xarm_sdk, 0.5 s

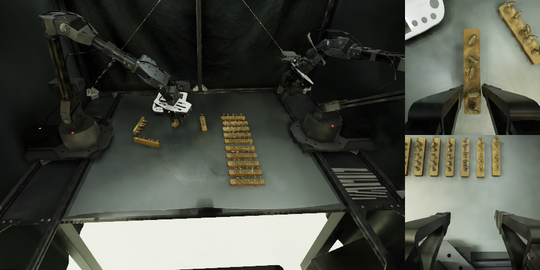R 95 -322 161, 1 57 -82, 100 -1 1, 54. L 88 105 49, 32 -16 -93, -48 -88 -2, 22. Camera -696 24 588, 79 -3 -62, -4 -100 -1
right.set_servo_cartesian([95.3, -322.4, 161.1, 179.4, -35.1, 89.9])
right.set_gripper_position(850)
left.set_servo_cartesian([88.3, 105.4, 48.7, -178.8, -21.0, -29.2])
left.set_gripper_position(349)

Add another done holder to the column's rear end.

right.set_servo_cartesian([95.4, -322.3, 161.2, 179.4, -35.1, 89.9])
left.set_servo_cartesian([88.7, 96.5, 59.9, -180.1, -22.1, -29.4])
left.set_gripper_position(0)
